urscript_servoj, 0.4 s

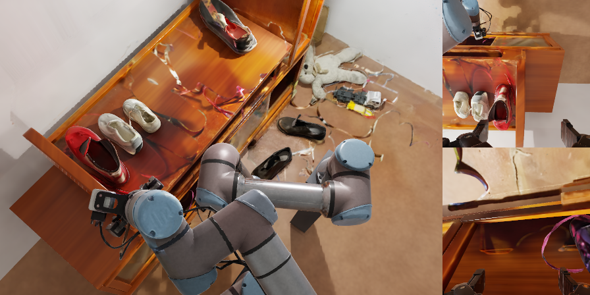R joints 120 4 106 -229 -122 34, 425 -7 192, 63 -24 -74, 24 96 -12, 88. L joints 72 -127 111 -102 -82 -15, 367 311 1001, 49 -1 -87, 0 100 -1, 88. Camera 45 376 1871, 25 -33 -91, -79 -61 0
servoj([2.1029, 0.0707, 1.8436, -3.9908, -2.1216, 0.5908]) # right
rq_move(0) # right
servoj([1.2623, -2.2224, 1.9434, -1.7782, -1.4322, -0.2618]) # left
rq_move(0) # left

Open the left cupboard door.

servoj([2.0087, 0.3695, 1.5902, -4.2030, -2.0347, 0.5280]) # right
